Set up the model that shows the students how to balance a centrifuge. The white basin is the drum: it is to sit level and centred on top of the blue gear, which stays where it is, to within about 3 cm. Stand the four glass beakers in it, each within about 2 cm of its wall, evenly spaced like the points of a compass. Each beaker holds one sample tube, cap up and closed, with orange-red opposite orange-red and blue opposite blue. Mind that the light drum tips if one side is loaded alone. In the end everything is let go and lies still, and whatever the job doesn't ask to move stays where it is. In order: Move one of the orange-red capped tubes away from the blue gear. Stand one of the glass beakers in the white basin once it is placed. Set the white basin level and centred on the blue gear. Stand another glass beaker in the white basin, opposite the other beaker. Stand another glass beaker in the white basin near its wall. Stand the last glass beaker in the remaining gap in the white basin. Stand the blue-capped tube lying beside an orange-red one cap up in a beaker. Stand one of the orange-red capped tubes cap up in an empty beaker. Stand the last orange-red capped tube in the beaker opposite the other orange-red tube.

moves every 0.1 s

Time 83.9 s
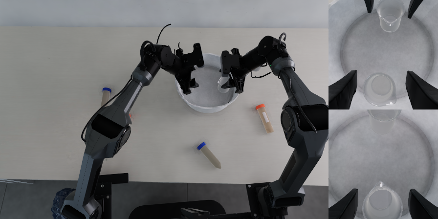C569 R549711358457590505501495600060 L522703357555583512516504401061

R505480498505501502500 L465476503498486502500
R509480496505503502500 L457484505496483503500
R511482497505504502500 L459488504496484504500
R517482497504506501500 L457496502494484504500
R522482497504507501500 L455502502493483505500
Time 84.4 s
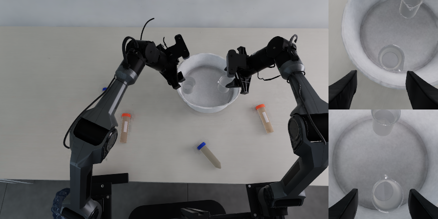C569 R552704355456589510505491599060 L507697358548586519536501407061

R519486498504507501500 L464505501493486504500
R522486502504508501500 L463509501493486504500
R524486505505509501500 L459512500492484505500
R521488506504508501500 L465510500493487504500
R522487510504508501500 L462512501493486504500
